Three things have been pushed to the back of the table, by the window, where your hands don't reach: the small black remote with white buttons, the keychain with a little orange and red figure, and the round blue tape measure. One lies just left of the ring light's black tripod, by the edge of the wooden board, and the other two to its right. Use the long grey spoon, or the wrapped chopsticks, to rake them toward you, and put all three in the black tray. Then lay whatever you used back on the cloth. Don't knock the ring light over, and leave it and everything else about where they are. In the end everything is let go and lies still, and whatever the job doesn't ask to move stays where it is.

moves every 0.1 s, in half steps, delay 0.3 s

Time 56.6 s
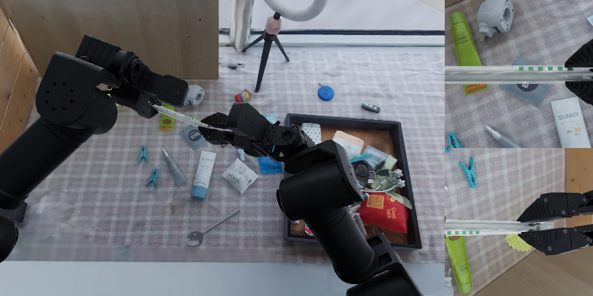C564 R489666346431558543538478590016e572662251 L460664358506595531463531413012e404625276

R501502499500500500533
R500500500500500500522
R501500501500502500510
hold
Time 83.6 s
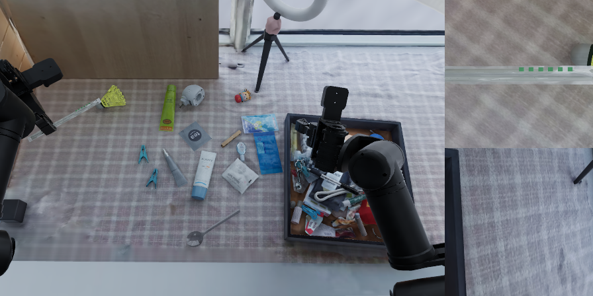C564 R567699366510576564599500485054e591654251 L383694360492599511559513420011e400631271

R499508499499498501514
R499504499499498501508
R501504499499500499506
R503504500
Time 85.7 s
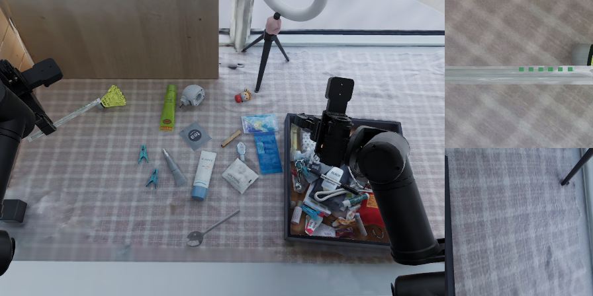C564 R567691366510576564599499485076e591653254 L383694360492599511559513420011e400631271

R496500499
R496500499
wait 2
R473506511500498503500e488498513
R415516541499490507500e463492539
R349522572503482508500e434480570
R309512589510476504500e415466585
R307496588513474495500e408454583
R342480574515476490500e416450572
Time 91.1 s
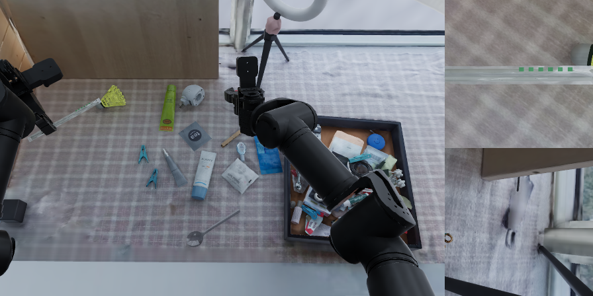C564 R516701397493570572600500509050e561635280 L383694360492599511559513420011e400631271

R511470502e520482508
R514470505
R510470504
R509472503
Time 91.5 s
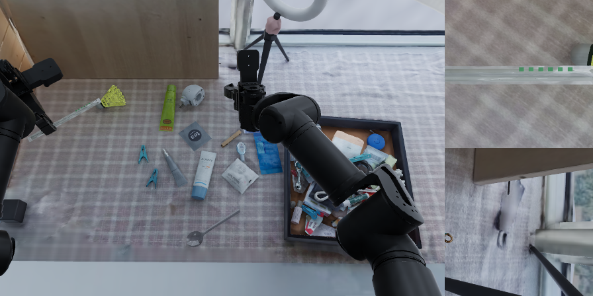C564 R516696397493570571600501509050e563634280 L383694360492599511559513420011e400631271

R510482504
R511494502
R511500500
R510500501
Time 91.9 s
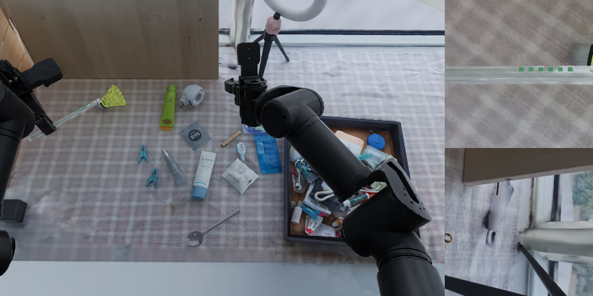C564 R516690397493569572600500509050e565632281 L383694360492599511559513420011e400631271

R510502501
R510502501
R510502501
R510502501
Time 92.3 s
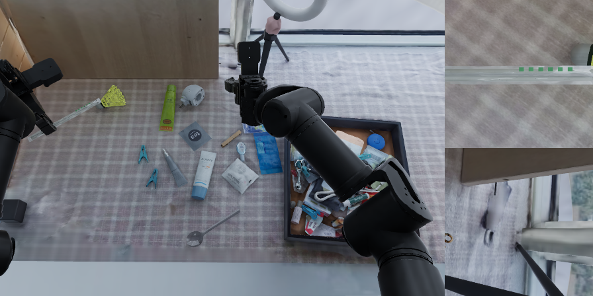C564 R516690397493569572600500509050e565632281 L383694360492599511559513420011e400631271

R510502501
R506502500
hold
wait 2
R511500500e506498500
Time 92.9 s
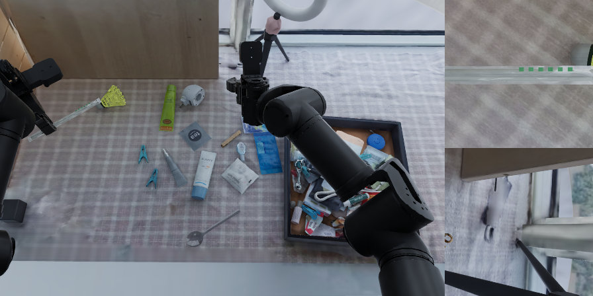C564 R517690398494569572600500508050e566632281 L383694360492599511559513420011e400631271

R544502500499504499490e525498496
R586504499497510500490e552496491
R627506493497514500490e579494483
R661508484496518499490e600488476
R683510469493520499490e611482464
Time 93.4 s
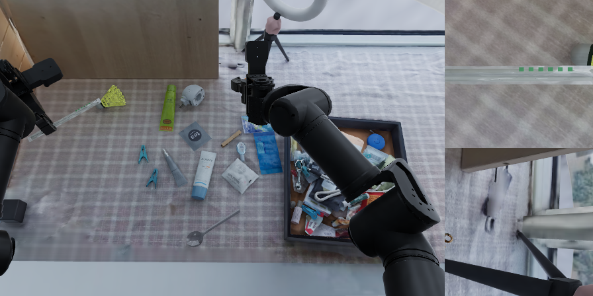C564 R523690397495570571600501506050e570631280 L383694360492599511559513420011e400631271

R695506453491520497490e617476451
R700504439490522499490e620468440
R694506422489524500490e612464430
R683504408487524499490e602460423
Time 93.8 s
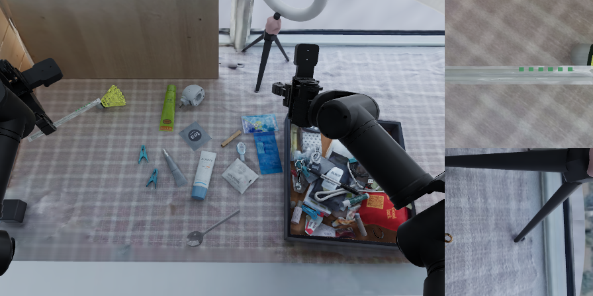C564 R555692393503573568600502494050e589628275 L383694360492599511559513420011e400631271

R664502402487522499490e591458421
R640500404489520500490e574458424
R612500413492518500490e557462433
R580500430492514500490e541470448
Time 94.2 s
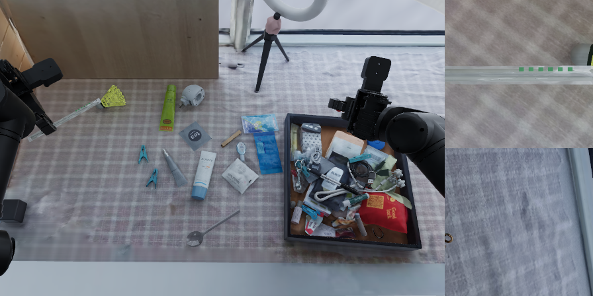C564 R593693376513579560597501477050e611621261 L383694360492599511559513420011e400631271

R545500455494506500490e522482468
R518498484e510494487
R501502496
hold
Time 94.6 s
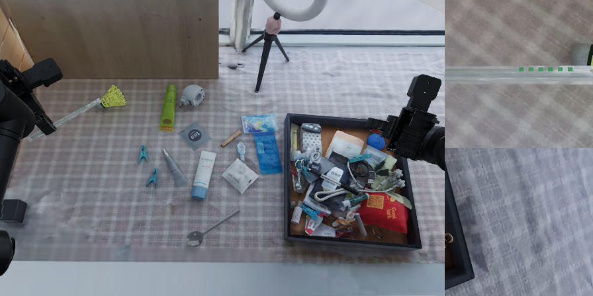C564 R614693360519583553594500465050e622614249 L383694360492599511559513420011e400631271

hold
hold
hold
hold
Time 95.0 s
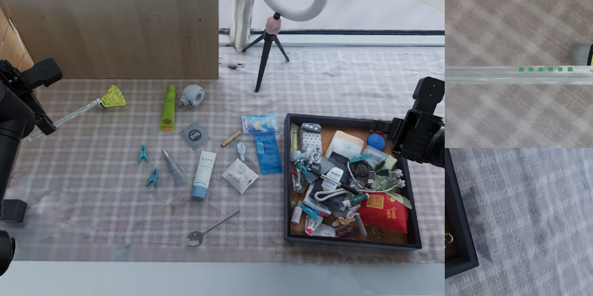C564 R615693359519583552594500465050e623614248 L383694360492599511559513420011e400631271

hold
R499512501
R499524501
R497524500
R494528500
R496530502
R496528499
R494522500
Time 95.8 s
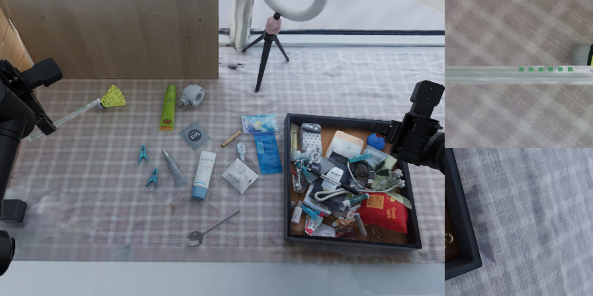C564 R616696359520583553594500465050e622615248 L383694360492599511559513420011e400631271

R496520502
R496518502
R494516500
R494508503500500500514
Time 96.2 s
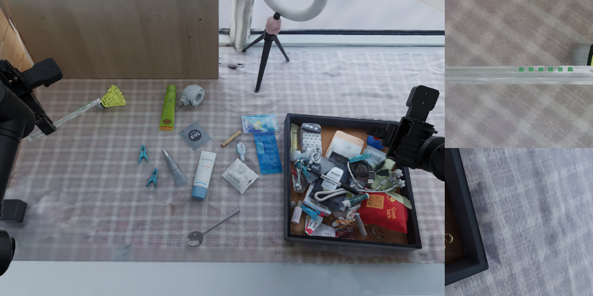C564 R616701359520583553594500465050e622616249 L383694360492599511559513420011e400631271

R496504502500500500508
R496502502500500500506
R496502502
R496502502
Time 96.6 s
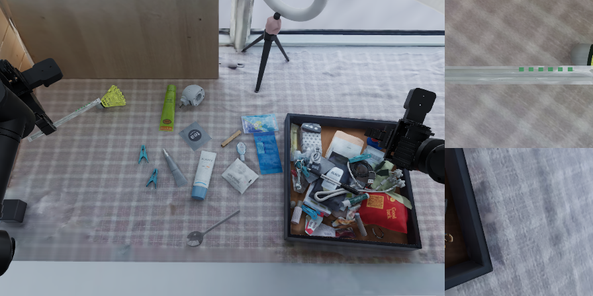C564 R615703359520583553594500465054e621617249 L383694360492599511559513420011e400631271

R496502502
R496502502
R497490500
R499476501
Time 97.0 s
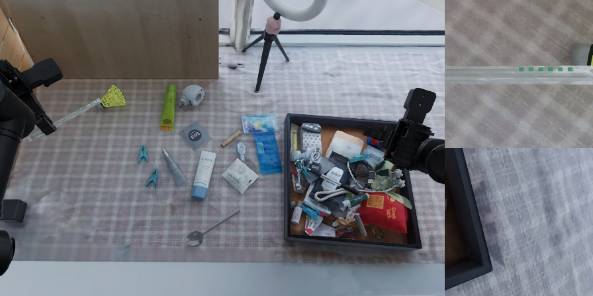C564 R615703359520583553594500465057e621617249 L383694360492599511559513420011e400631271

R499472501
R507468501
R507468498
R506470500
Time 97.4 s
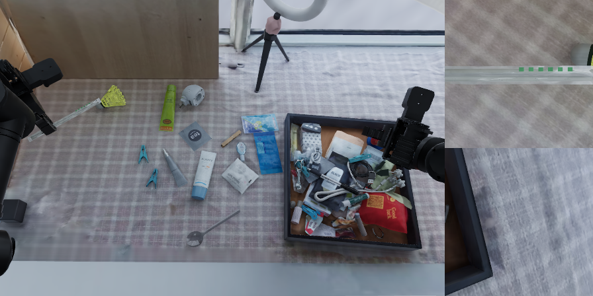C564 R614701359519583552594500466057e621617249 L383694360492599511559513420011e400631271

R506470500501502501519
R507468498500502500519
R507468498500500500514
R504480501501500501506
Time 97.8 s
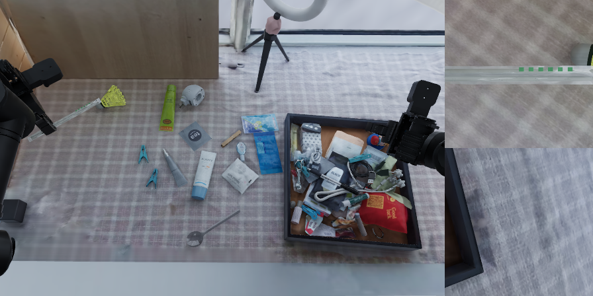C564 R614696359519583552594500466059e622615249 L383694360492599511559513420011e400631271

R506492500
R504496498
R506498497
R506498497
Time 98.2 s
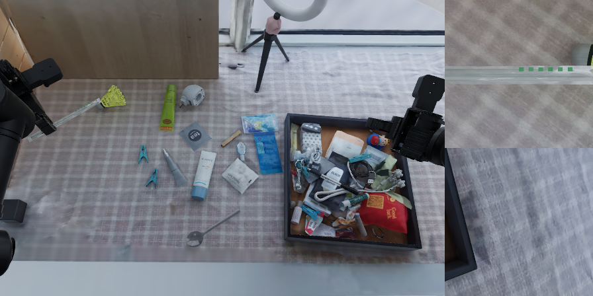C564 R614692359519583552594500466075e623613248 L383694360492599511559513420011e400631271

R506496497
R506498497
R507498498
R507498498
R507498498
R507498498
R507498498
R504498498
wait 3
L500514497
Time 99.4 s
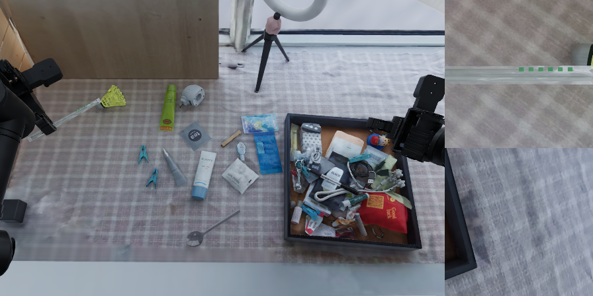C564 R615691359519583553594500465076e623613248 L383694360492599511559513420011e400632270

L500528494
L501536490
L501536490
L501534493
L503534494
L501536496
